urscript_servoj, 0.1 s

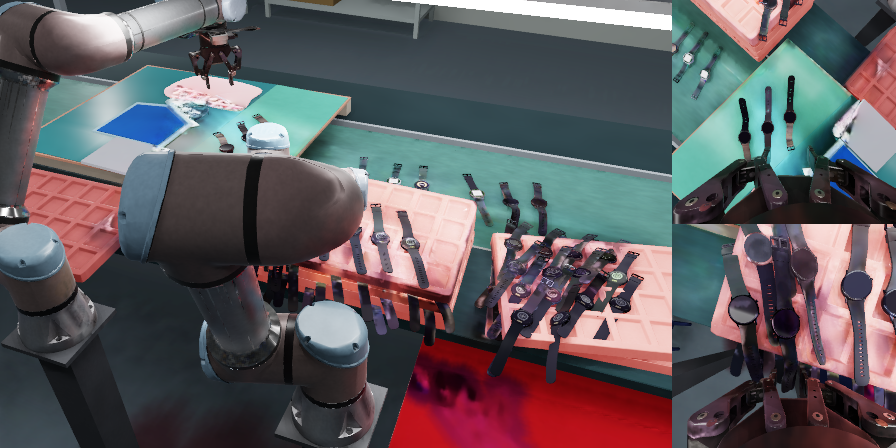R joints 107 -111 142 -121 -90 180, 234 -96 118, 0 0 -100, 29 -96 0, 40. L joints 79 -57 59 -92 -90 -52, 736 298 258, 0 0 -100, -67 75 0, 60. Camera -601 -525 940, 75 27 -61, 34 -94 0
servoj([1.8686, -1.9425, 2.4773, -2.1176, -1.5729, 3.1486]) # right
rq_move(138) # right
servoj([1.3792, -0.9888, 1.0336, -1.6095, -1.5757, -0.9080]) # left
rq_move(81) # left

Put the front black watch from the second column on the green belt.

servoj([1.8690, -1.9246, 2.4825, -2.1324, -1.5733, 3.1487]) # right
rq_move(255) # right
